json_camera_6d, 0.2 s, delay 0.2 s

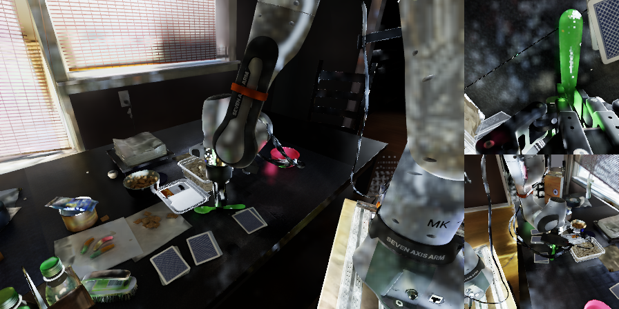R -39 163 728, 0 89 46, 20 45 -87, 14. Camera 493, 0 -89 -46
{"arm": {"position": [-0.039, 0.163, 0.728], "rotation": [0.981, -0.088, 0.175, 0.196, 0.452, -0.870], "gripper": 0.014}}

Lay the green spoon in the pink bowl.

{"arm": {"position": [-0.035, 0.136, 0.713], "rotation": [0.980, -0.089, 0.177, 0.198, 0.454, -0.869], "gripper": 0.000}}
